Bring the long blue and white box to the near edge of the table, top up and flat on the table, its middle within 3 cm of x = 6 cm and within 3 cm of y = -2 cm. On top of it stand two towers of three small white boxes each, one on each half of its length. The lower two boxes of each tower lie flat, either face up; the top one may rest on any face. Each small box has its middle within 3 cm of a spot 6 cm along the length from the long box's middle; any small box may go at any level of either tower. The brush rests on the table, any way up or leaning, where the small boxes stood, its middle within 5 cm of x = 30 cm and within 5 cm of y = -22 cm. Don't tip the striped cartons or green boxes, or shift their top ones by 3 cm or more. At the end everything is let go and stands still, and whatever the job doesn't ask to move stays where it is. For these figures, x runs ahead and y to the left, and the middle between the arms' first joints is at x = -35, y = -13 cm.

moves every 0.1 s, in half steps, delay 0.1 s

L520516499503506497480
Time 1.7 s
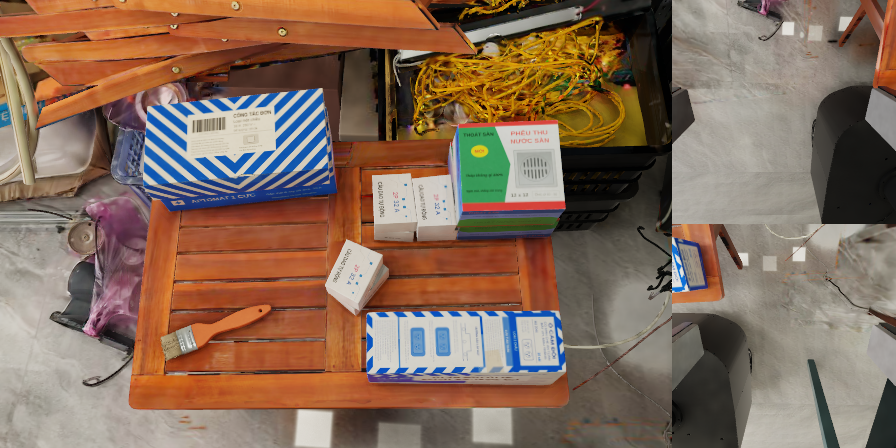C568 R595651279498600502600502494089e601636219 L362651295501600500600499495090e352637238

L536532498504514499480
L566554494509530495493
L588572492513542491500
L600584490518552487500
L606586491519560486500
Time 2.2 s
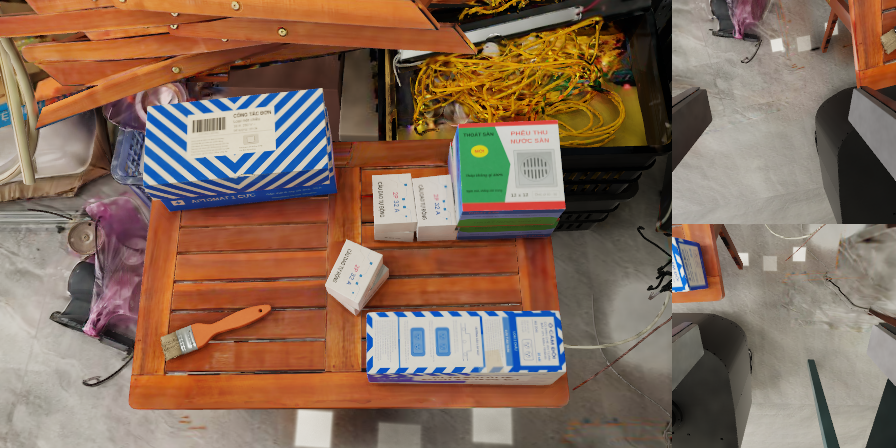C568 R595651279498600502600502494089e601636219 L378662296509599509595495470071e352641227

L606588488519564486500
L606588488521564485500
L606590488521562485500
L606590488521560487500
L597584487516550488500
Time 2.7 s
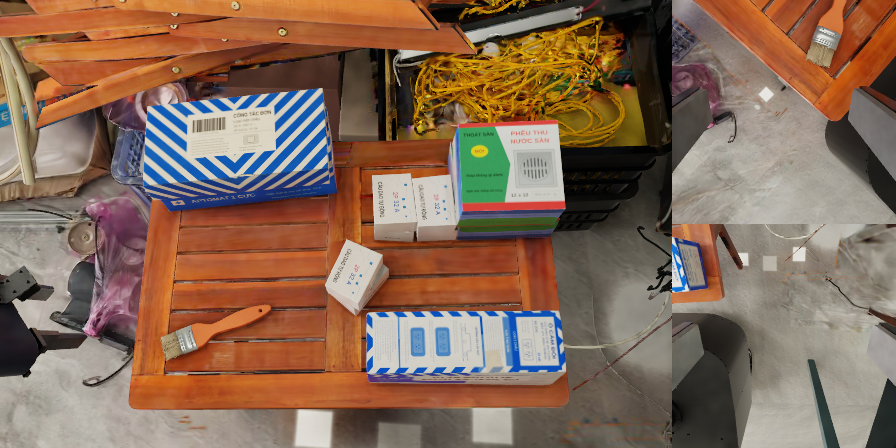C568 R595651279498600502600502494089e601636219 L412686295534592518556496417071e348644209

L589578487513542491500
L563556491509528495500
L539538493505516496500
L515522495502506499500
L500510497
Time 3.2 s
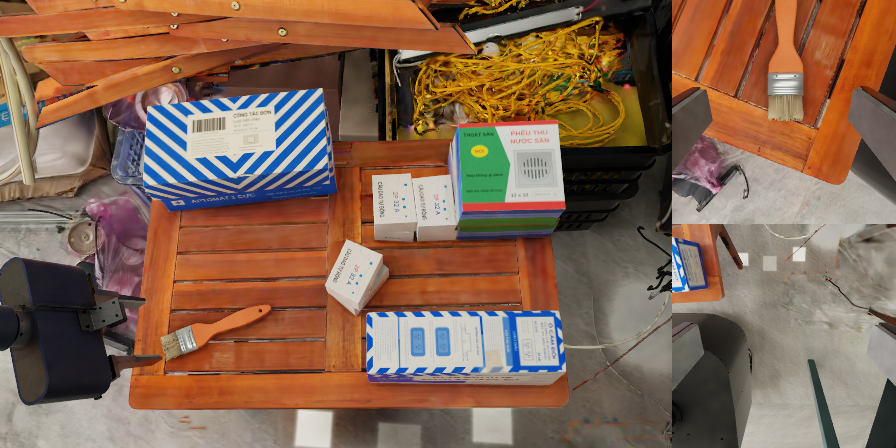C568 R595651279498600502600502494089e601636219 L426698293543589517536500407071e348644207

L496506498
L495506497
L495506497
L496504498
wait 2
R481512503501490502500 L506520500500502500487
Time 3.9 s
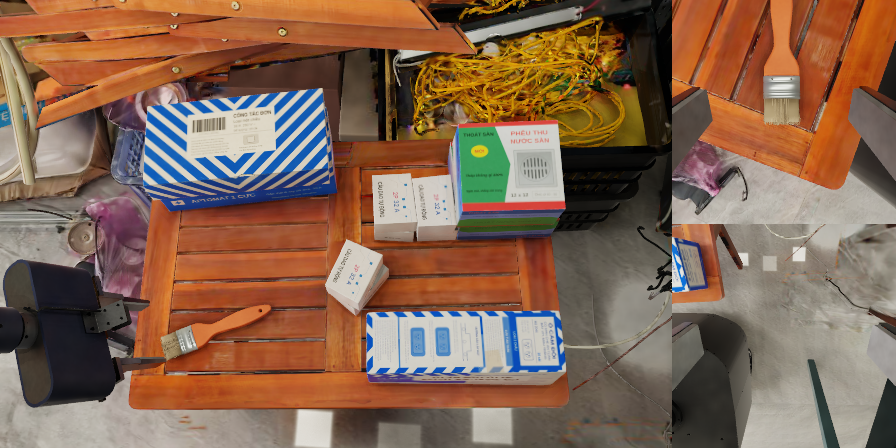C568 R595651279498600502600502494089e600636219 L427698293543589517536500407071e348644207

R461524507501482502500 L511540504500502500487
R433540511504462505500 L518554506500500500495
R414552513507446505500 L522560505
R408556513508436506500 L522552505
R410556512508432506500 L519542507
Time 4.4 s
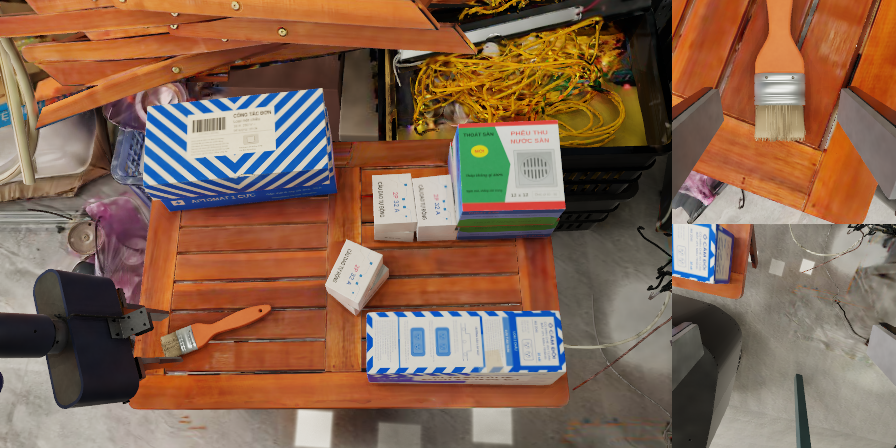C568 R581660282494600505596505526089e597638215 L430711294543589516536500407059e350644207

R413554512507432508500 L517528507
R415552512507432508500e513502491 L512520505
R418552512508432506500e513500497 L510518505
R421552513508432506500 L508516503
R414552513509432508500 L504510502
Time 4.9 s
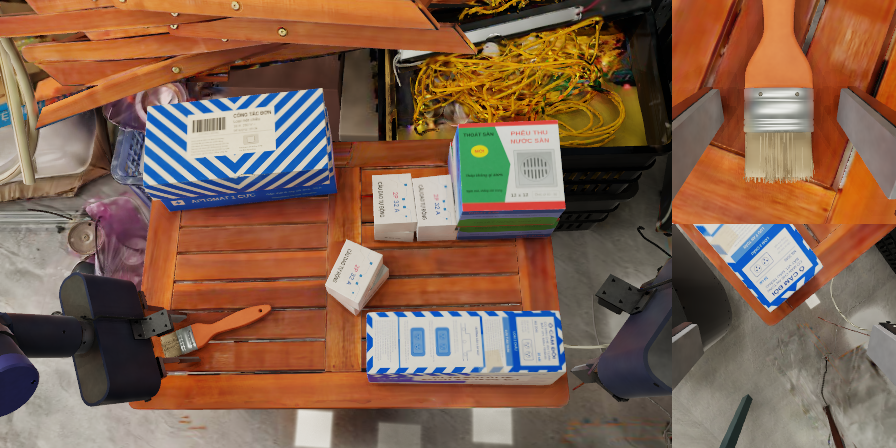C568 R558674285484599505560506580089e598640211 L434717295543589516536500407059e353645208

R410554514509432508500 L506504498
R500500500500500500500 L500500500
R500500500500500500500 L500500500500500500500
R483514504504480502500 L496494501
R484510500501492502500 L499506496
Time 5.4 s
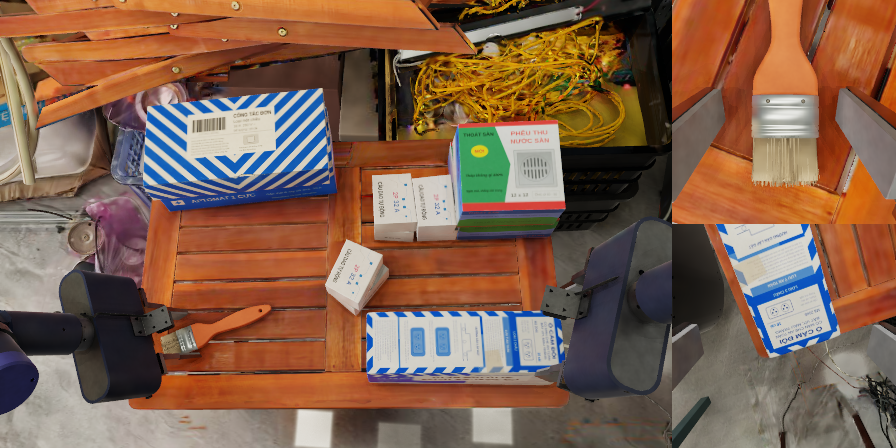C568 R547681287479598504532503595089e598640213 L434716296543589517537500407058e354645208

R500500500
hold
hold
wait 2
L500500500500500500460
L500500500500500500460
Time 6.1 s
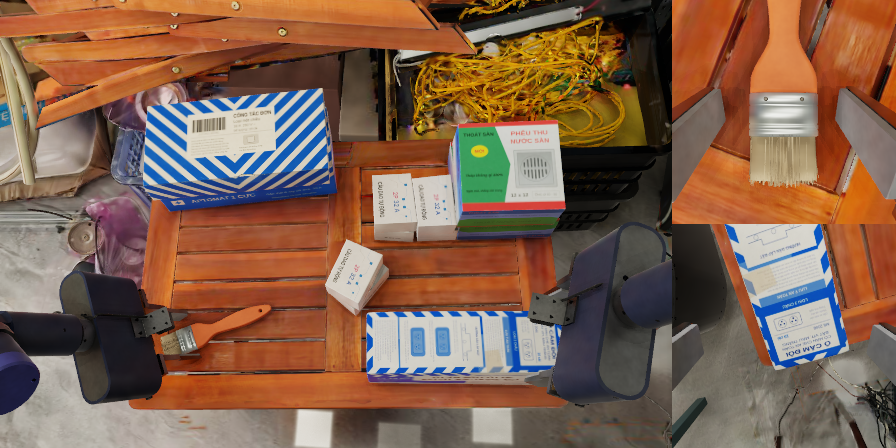C568 R545682286479598503530503595089e597640212 L434717296543589517537500407049e354645208

L500500500500500500460
L500500500500500500465
L500500500500500500465
L500500500500500500465
R481514506500494500500 L500476500
R462530509500486500500 L500450500
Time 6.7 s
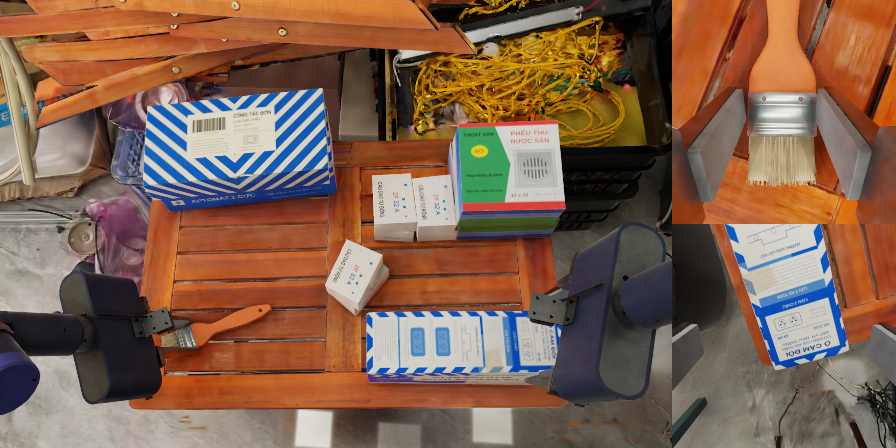C568 R545683287479598503530503595089e596640213 L434715295543589517537500407036e353644211

R440548512503474503500 L491426529500508500490
R422562517504464505500 L480412557500516500490
R440556512503468503500 L467418594503526500490
R461542507501474502500 L460436613503534500490
R480528504501486502500 L460446616500532500490
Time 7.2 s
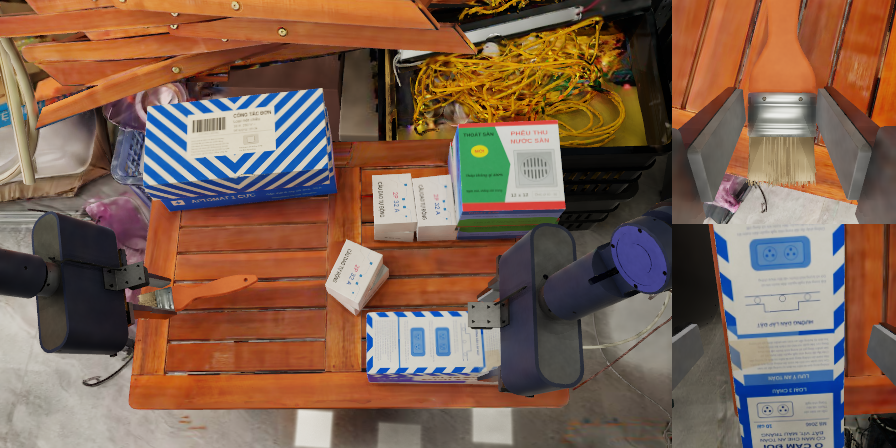C568 R531695290476597500505502600089e591640216 L430699308545589510522500402036e351641224

R490520501 L464450608500530500490
R494520500 L474462580500520500490
R494520500 L483472554500510500490
R494520500 L492486525
R494520500 L498494507
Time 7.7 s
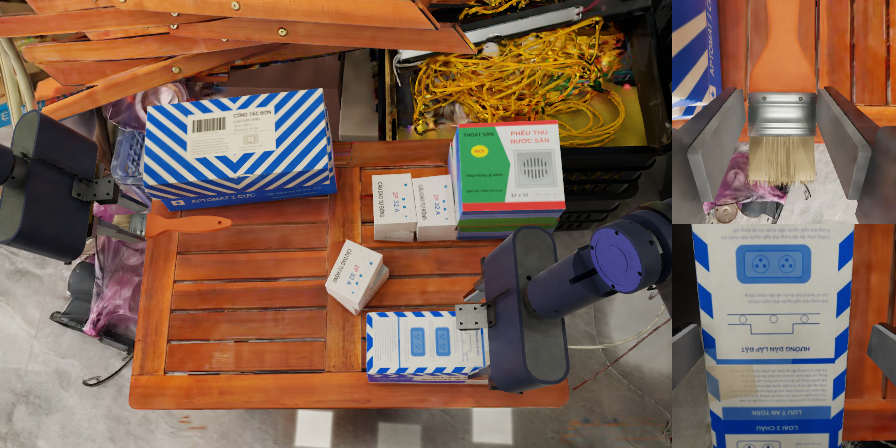C568 R529700291476597500502501600089e590640216 L422690328546589501502500400036e351630248

R494520500
R494520500
R494520500
R496520498
R497512500
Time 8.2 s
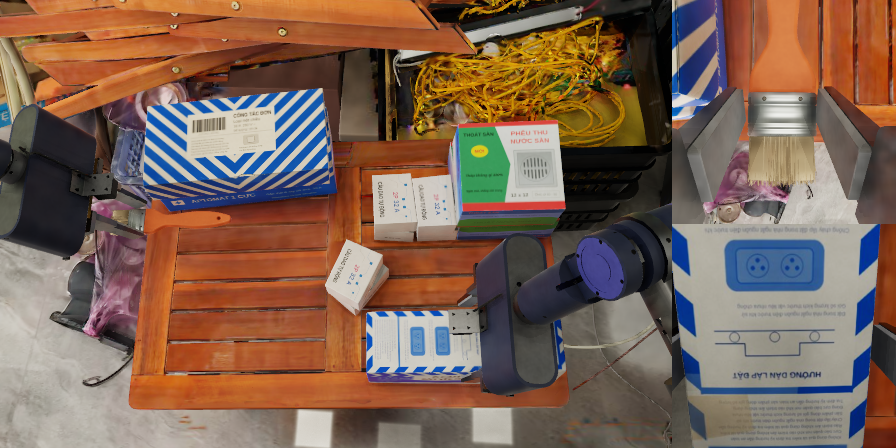C568 R527705291476597500502501600089e589640215 L422689329546589501502500400036e351630249

hold
hold
hold
hold
R500500500500500500460
R500500500500500500460
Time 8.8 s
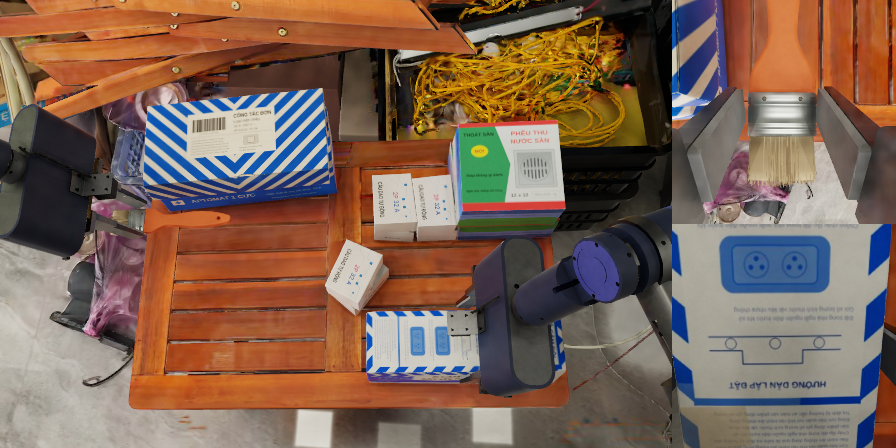C568 R527707290476597499502501600085e589640215 L422689329546589501502500400036e351630249

R500500500500500500460
R500500500500500500460
R500500500500500500460
R490480498
R482462497
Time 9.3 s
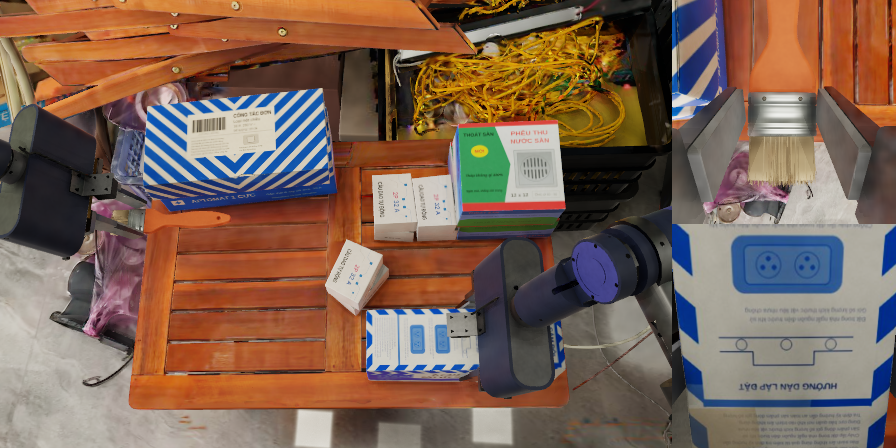C568 R527707290476597499501501600081e588640215 L422689329546589501502500400036e351630249

R439468487
R400478478
R376486472
R370492472
R364494480
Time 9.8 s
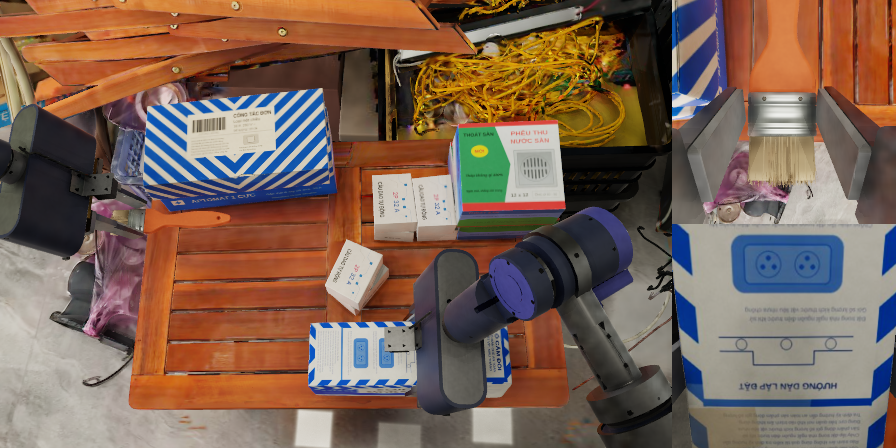C568 R506702284477597499501502600081e575640217 L422689329546589501502500400036e351630249

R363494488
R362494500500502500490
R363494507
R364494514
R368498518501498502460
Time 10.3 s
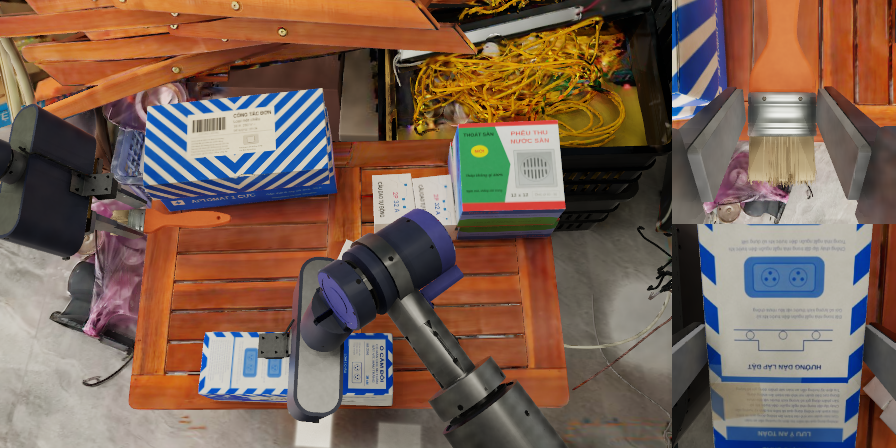C568 R471701284476597499503502600080e551633222 L422689329546589501502500400036e351630249

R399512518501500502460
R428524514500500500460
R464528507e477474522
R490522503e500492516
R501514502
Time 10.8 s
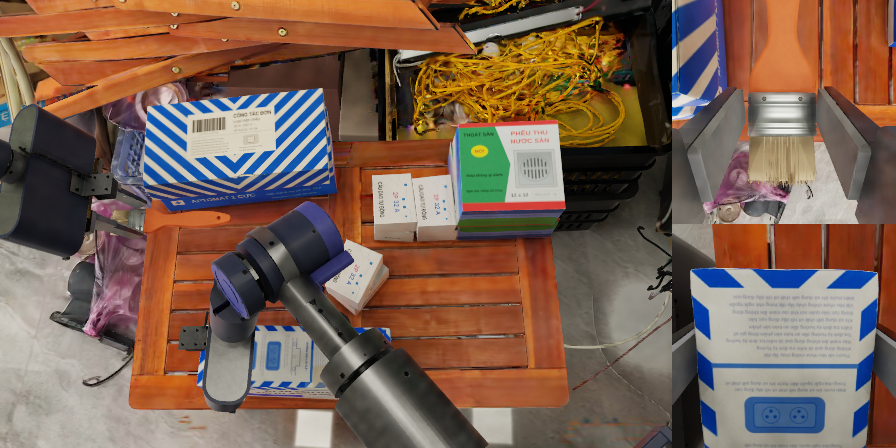C568 R451704286475597498503503600081e535622229 L422689329546589501502500400036e351630249

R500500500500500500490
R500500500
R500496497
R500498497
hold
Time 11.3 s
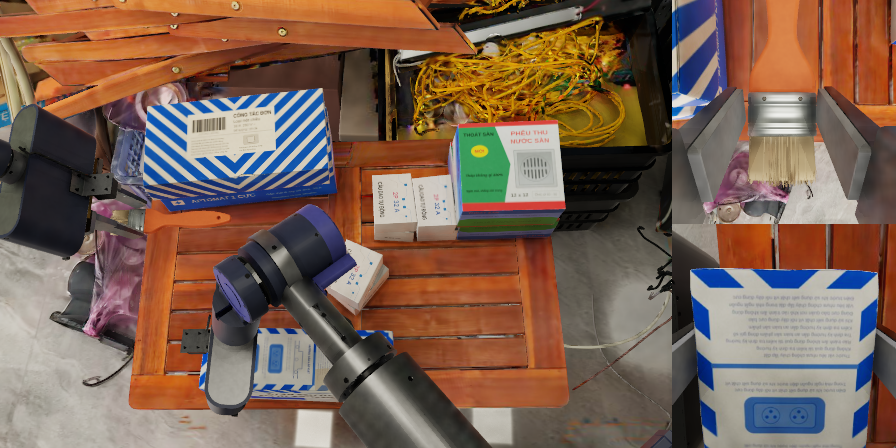C568 R451704285476597498503503600081e535622229 L422689329546589501502500400036e351630249

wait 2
R479492503
R456486504
R436488505500500503490
R427492507
R433498508
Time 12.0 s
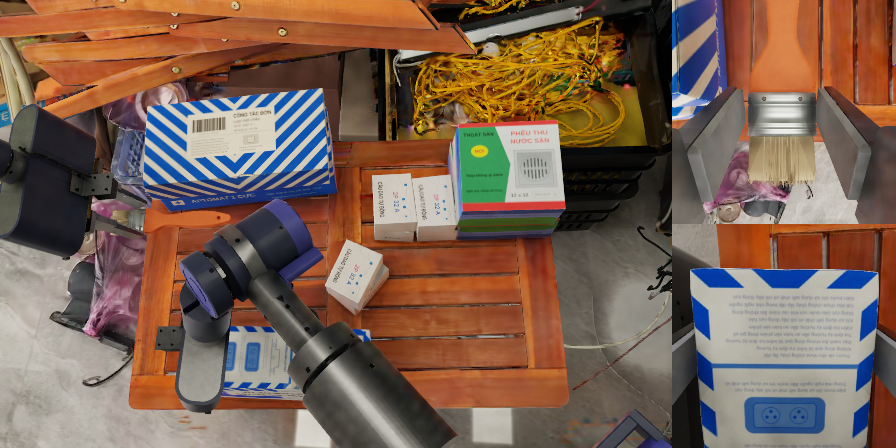C568 R442703286475597497504504600081e529616231 L422689329546589501502500400036e351630249

R438500508
R463504503
R489508509
R497506503
hold
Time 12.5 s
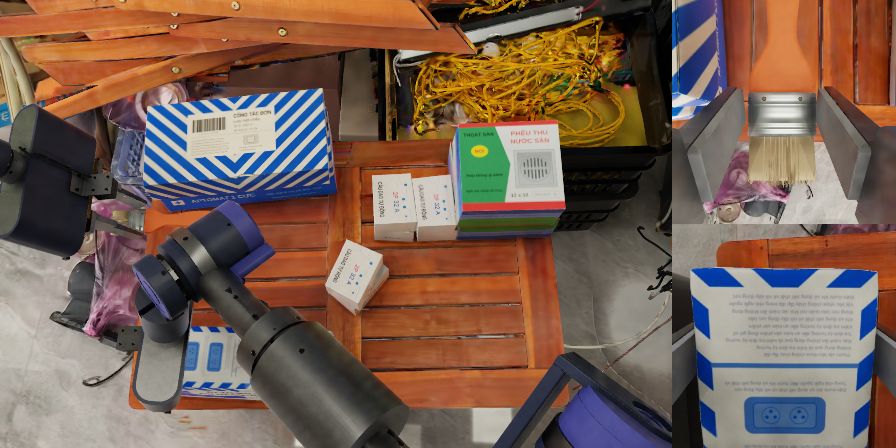C568 R432704286473596498505503600081e521606237 L422689329546589501502500400036e351630249

hold
hold
R500500500500498500514
R500498500500500500510
R506472500500500500507
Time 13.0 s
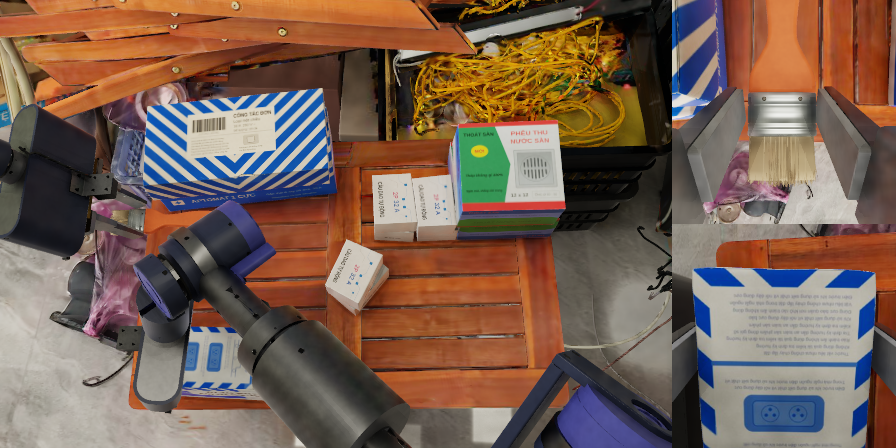C568 R432704286473596498504503600092e524607238 L422689329546589501502500400036e351630249

R513448500
R547428518500488500500
R577414531502478499500
R603430549503460500500
R611450555504442502500
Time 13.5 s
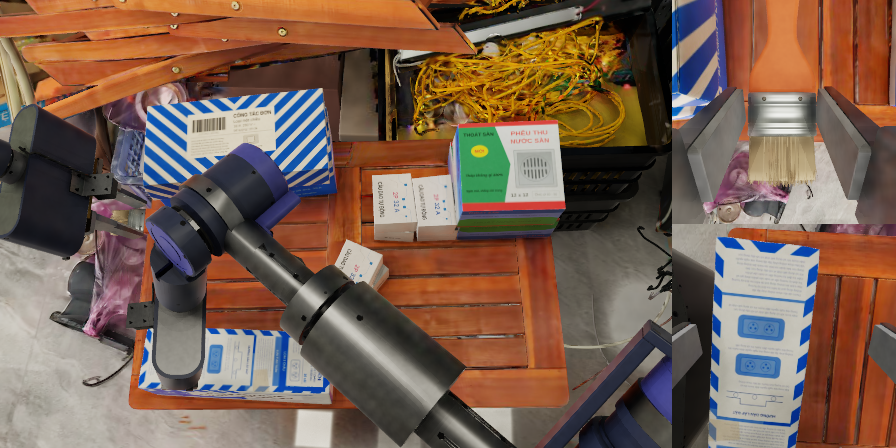C568 R445685292473596495483501599091e537610246 L422689329546589501502500400036e351630249

R616476561504432499500
R612490559504426499500e541478539
R619504561504430499500e537480534
R627514565503434500500
R621520564503448500500
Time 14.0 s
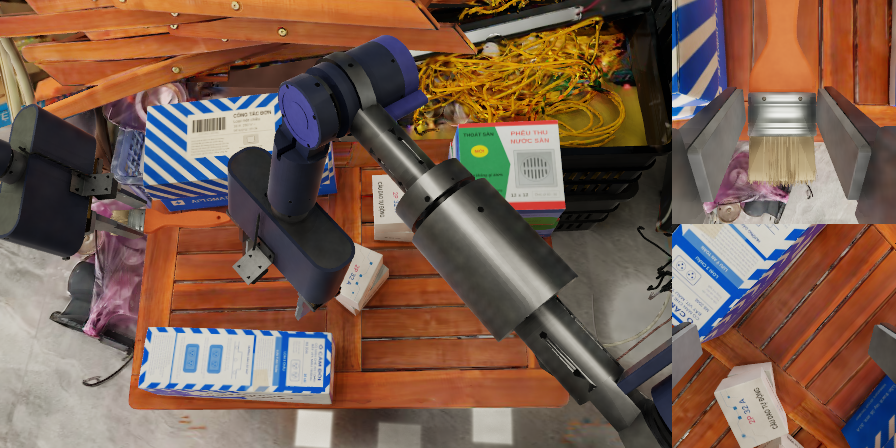C568 R476684308480596483425496565091e550606256 L422689329546589501502500400036e351630249

R613524561503460500500
R582522543502474499500
R555514530502488499500
R525506513
R507502502e493500495
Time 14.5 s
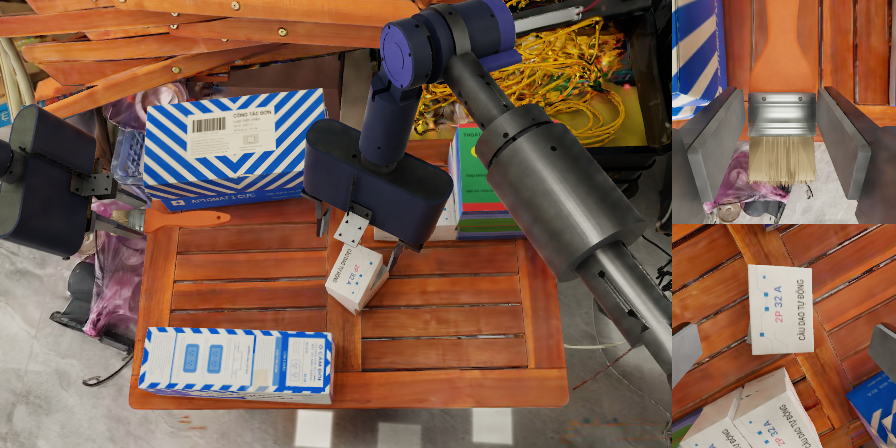C568 R494688317484597480412495547091e555602261 L422689329546589501502500400036e351630249

Re490502495
hold
hold
hold
hold
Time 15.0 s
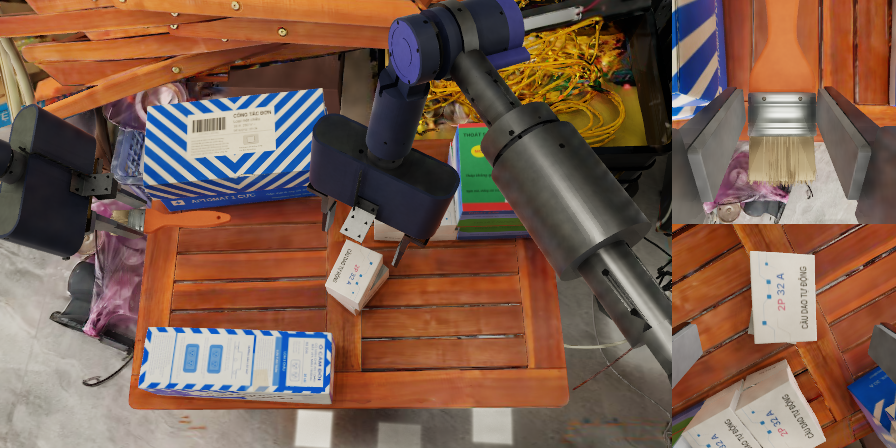C568 R495688319484597481412494547091e555602261 L422689329546589501502500400036e351630249

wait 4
R495516494500498500493
R491534489500496500493
R486554483
R483566480500496500500
R487558482
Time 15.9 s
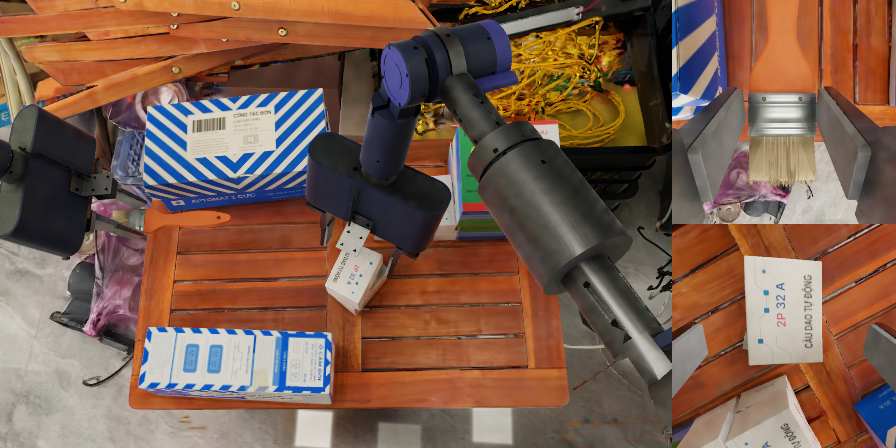C568 R493696316484597481411495546085e552603259 L422689329546589501502500400036e351630249

R488546486
R492536491e462484496
R493528492e463478497
R495514494
R495502497
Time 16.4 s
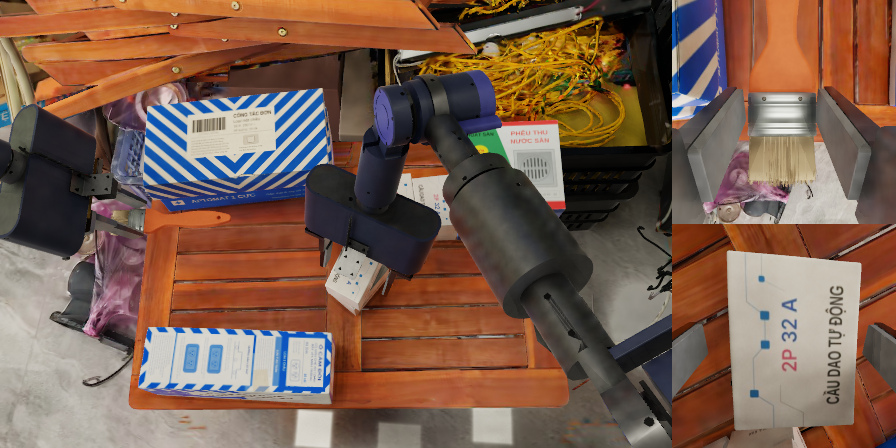C568 R492707313485597481411495545085e544601257 L422689329546589501502500400036e351630249

hold
hold
hold
hold
R500500500500498500460e494488505
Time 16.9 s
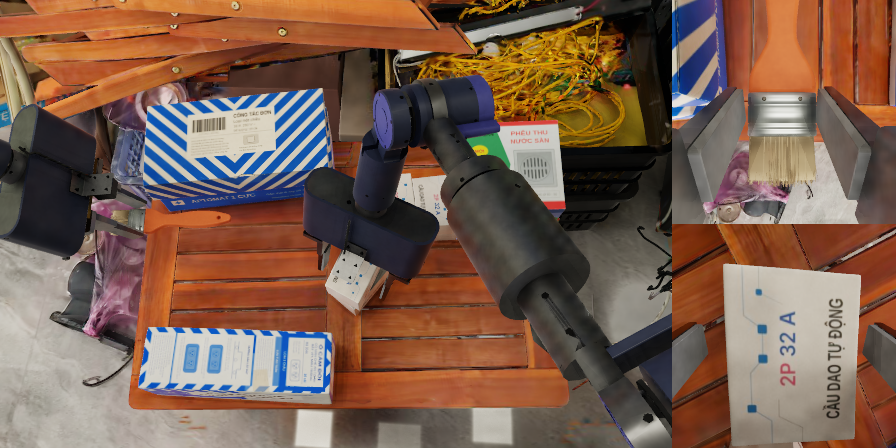C568 R491708313485597480411495545085e543600257 L422689329546589501502500400036e351630249

R499500498500498500460e494488505
R497498497498500501460
R499500498498500501460
R500500500500500500460
R498500501500500500460e499504498
